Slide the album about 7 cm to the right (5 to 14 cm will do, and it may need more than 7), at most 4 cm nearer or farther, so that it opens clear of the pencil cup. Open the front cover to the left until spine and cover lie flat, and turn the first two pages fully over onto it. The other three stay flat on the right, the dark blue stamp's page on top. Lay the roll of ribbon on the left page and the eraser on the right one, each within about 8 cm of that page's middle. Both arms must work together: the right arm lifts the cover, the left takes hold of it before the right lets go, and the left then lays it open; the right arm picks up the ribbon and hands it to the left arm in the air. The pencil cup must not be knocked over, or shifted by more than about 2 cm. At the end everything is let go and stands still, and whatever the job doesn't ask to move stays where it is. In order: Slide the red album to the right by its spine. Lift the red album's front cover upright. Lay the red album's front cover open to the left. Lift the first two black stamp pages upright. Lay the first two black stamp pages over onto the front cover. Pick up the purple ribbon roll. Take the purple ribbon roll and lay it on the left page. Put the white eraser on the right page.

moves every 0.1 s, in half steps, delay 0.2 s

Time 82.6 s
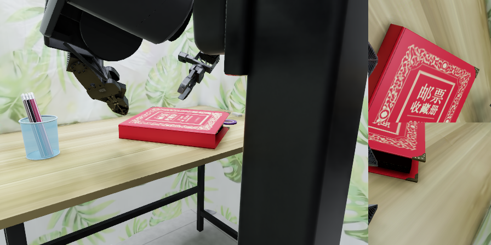C515 R497548544445564446506567574045e575477513 L459544441520566573596474497000e488488326

R496506501492508506500 L518514491497502497500
R498508499491508503500 L518514491497502497500
R498506499492506504500 L514512494497502497500e488492492
R496504501494504504500 L510510495e486492491
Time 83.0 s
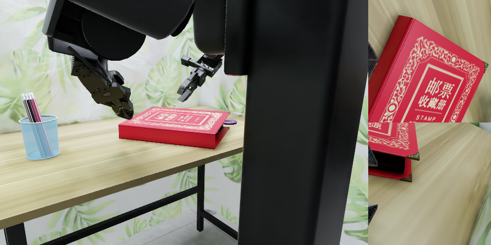C515 R497550544440559446508572569045e573479512 L462546440522567571596472497000e488487325

R496504501495504503500 L511510493499502497500
R496504501495504503500 L513508494
R495500503494504504500 L513508494499502497500
R497502501495504503500 L512508495
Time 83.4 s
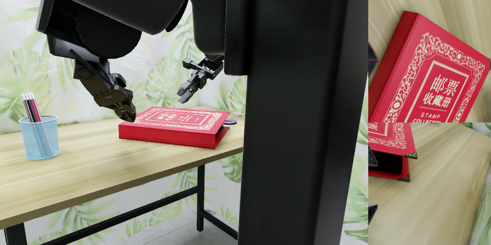C515 R497551544437556446509574566045e572479512 L464548439524567570595470496000e487485324

L507506498
R496498501 L503502497
hold
hold
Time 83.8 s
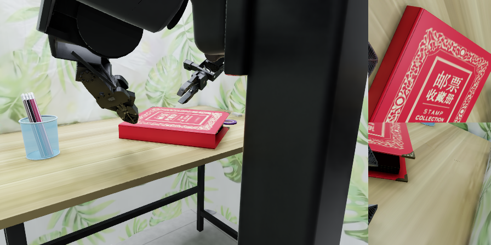C515 R497552545436554446510576564045e570479512 L466549439525567570595469496000e487485324

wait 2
L500528513496502499500
L502554526
L501550530498502499500
L505548535498502499500
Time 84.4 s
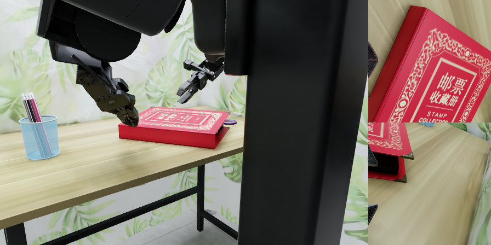C515 R496551545435554446509576564045e570479512 L466553440525568569595469496000e486487325

L505554542496502501500
L516540549
L520522555
L530508558503500497500
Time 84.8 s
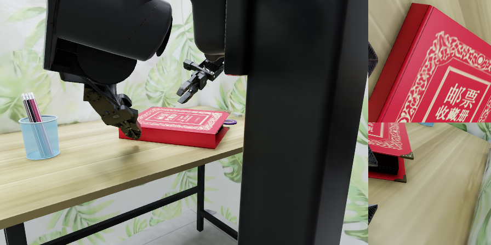C515 R496551545435554446509576564045e570479512 L467564446526570566595469496000e482494332

L536502558
L539496557
L535494549
L527494540501500496500
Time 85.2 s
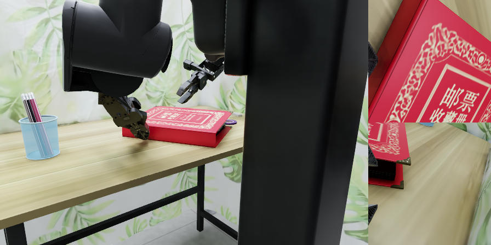C515 R496551545435554446509576564045e570479512 L472566456526570566595469496000e482500340

L517496524
L512496521e488508511
L514498521e486506510
L516496522
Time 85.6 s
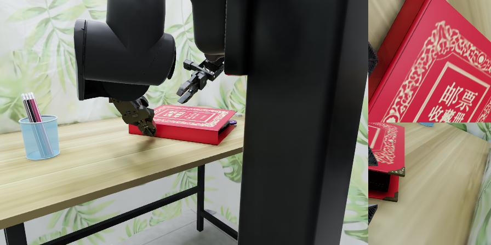C515 R496551545435554446509576564045e570479512 L476566463527570567594467496000e483504345

L515496518
L513496517
L510498514
L510498514
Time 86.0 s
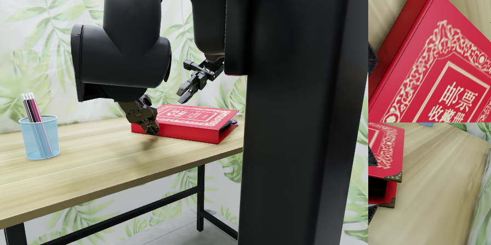C515 R496551545435554446509576564045e570479512 L478566466527570566594467496000e481505347

L510498514e487504506
L510496514e486502506
L506496508
L504498506
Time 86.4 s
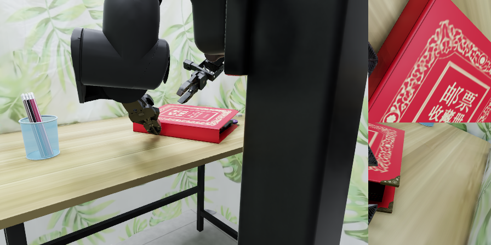C515 R496551545435554446509576564045e570479512 L479566467527570567594467497000e481506348

L503498503
L503498503
L503498503
L503498503
L503498503
L503498503
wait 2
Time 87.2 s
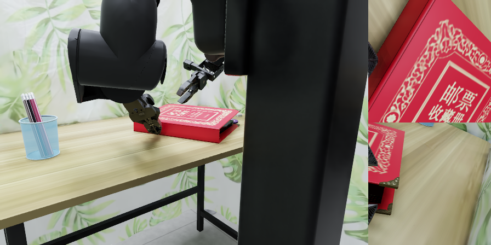C515 R496551545435554446509576564045e570479512 L480566468527570567594467496000e480506349

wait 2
R495504496492506506500 L490480478501500498514
R488508492484512510500 L480462458501500498506
R487512489482514509500 L466460443
R492510493489508507500 L477478461
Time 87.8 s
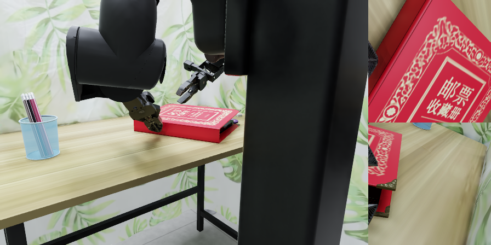C515 R495552544433550446509579561045e569479512 L480563466529568567594466495004e479505347

R492510491489508507495 L475478460506500500538
R487510487487510508495 L469468452514500496539
R485510482485512508500 L459472438511500497530
R486510477490508505500 L460468441514500494525
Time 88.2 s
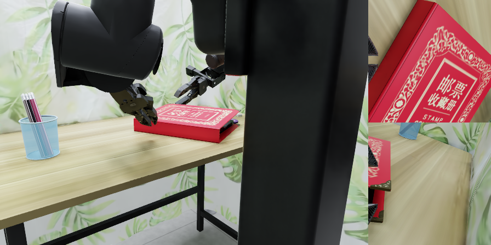C515 R493553542426541446508584553042e566481511 L475555459530564570593465493021e479499338

R490508474496504501500 L459462445519498493516
R490506474 L458468447517498493511
R495496477499506502481 L466460455518496491500
R494488479499510502481 L467448464520494490500
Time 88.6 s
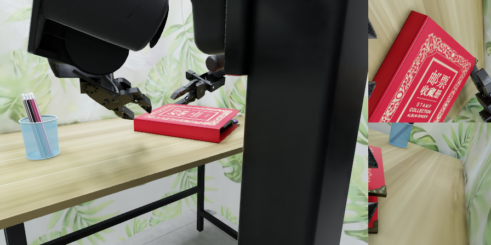C515 R489554538422535447507588548040e566484508 L469547451533553578592462487051e481490327

R501488484502508501486 L474456469516496490500
R499468483503514503482 L481444479516494484500
R498448480503524503485 L491420489517490478500
R498432474504528506488 L504416499510486474500
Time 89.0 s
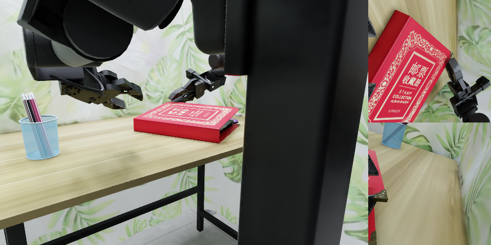C515 R487553535420535452509587548023e575489505 L464536444536538585588457482055e486484323

R497428470506532506494 L517422506501486471500
R493432464509526505495 L524442510493490475500e507484490
R491440462511518504500e523538423 L525460508488492479500e492486487
R491450468511512504500e520522445 L526474504487496483500
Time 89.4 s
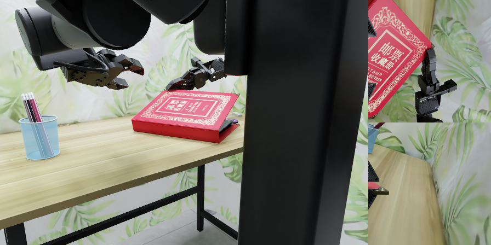C515 R484538529410534472517586549009e588499489 L466517445534523591578438487055e494482322

R491456463515504499500 L524480504486496485500
R484454457518498495500 L523484505484494484500
R481452454518496495500e508502488 L521486507484496484500e477500495
R480452452518496497514e515500492 L520490504483496486500e463498490
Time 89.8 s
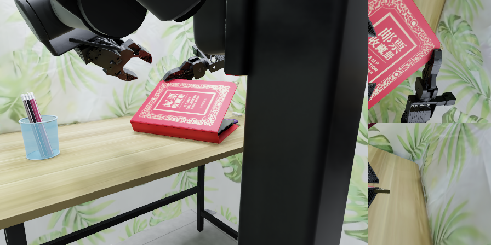C515 R481528522409536481520581556006e589505478 L472512447534527590568427496055e493481322

R479456447520496496500 L521498499479498487500
R479460449520496496500 L523496501481498488500
R476462444520492492496e501496511 L520498502481498488500
R474466443523490486493e504486533 L525500500478498484500
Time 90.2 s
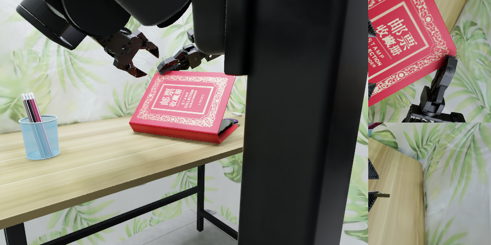C515 R477519513410541485522572566017e589506476 L477509448535534587558419508055e488482322

R481476456520490490494 L521502499483500488500
R477478453520488490500 L521504499481500488500
R475478446526486483500e491472560 L527506496474498483500
R481478456518488489500e506466559 L522506497481500488500
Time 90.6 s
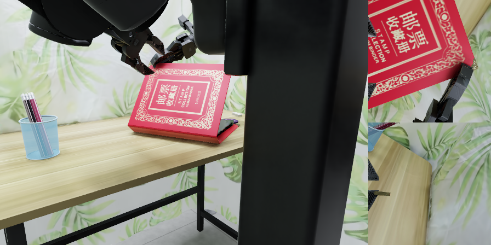C515 R472513503414550486523560577012e588504479 L482509448537542583549415521055e481483322

R482488458521488488500 L523504495480502489500
R477490448527488481500 L527504494475500486500
R477484453518488489500e473472550 L522502497482502490500e475504507
R479488455516490490500e471474543 L520502496484502491500
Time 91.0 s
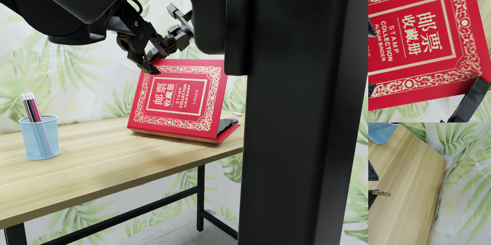C515 R468510494421561489523546586012e585500489 L486510448541551576539415536055e472482321

R476494450521492486500 L520502496479500487500
R474490445518488491500 L519502493480500489500
R472494443513490494504 L517498493482502492500
R471498440511496493500 L518498491478502489500
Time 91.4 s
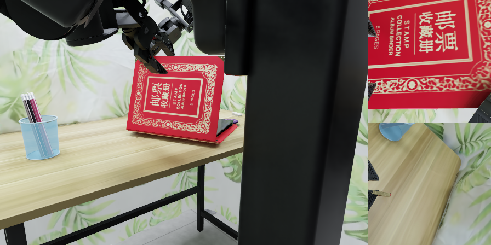C515 R463508484428569492521532592012e577496497 L490510447546557568531418548055e465483323

R472502438511494493500 L517496493480502489500e479514519
R473506441511494493500e450486511 L514486488478504491500e474516523
R475510448511496493500e455482517 L511476487478504491500
R481510460510496495500 L507478490483504494500
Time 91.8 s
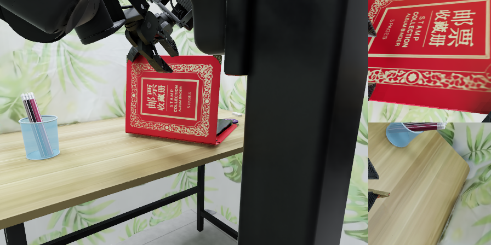C515 R458508473432573495519524595015e566495498 L494509444552563558525424561055e459484326

R486508472506498496500 L502474494489504496500
R491506482505498497500e482480517 L497472495494504498500
R494504486e490472526 L494474498496502501500e453480510
R496502492505500497500 L494480498e449474507
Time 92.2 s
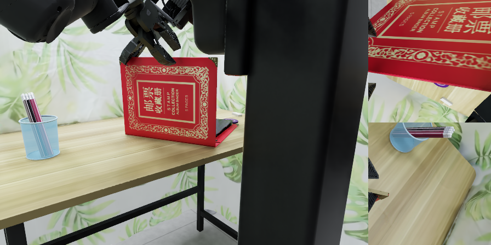C515 R454510465434575497518519597016e558493499 L496504442557566548522431569055e452486331

R496502494 L495484496497502503500
R496502492503500499500 L497488497496502501500
R497502495e495474523 L496488499
R497502495503500499500e495468528 L496490499497502501500e473484506
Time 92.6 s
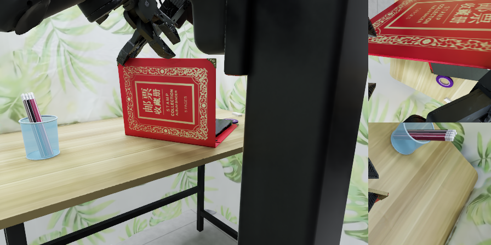C515 R453510463435576498518517597016e556489502 L495500442558567546522433571055e445483332

R499502502507498498500 L496490499e469480505
R499502497 L494490498499502502500
L496492499
Re501490509 L496498501
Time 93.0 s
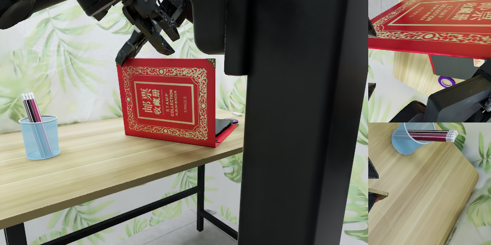C515 R452510461436577499517516597017e555486505 L495498441559568544522434572055e441481334

Re501490509 L496502501
R503502505
hold
hold
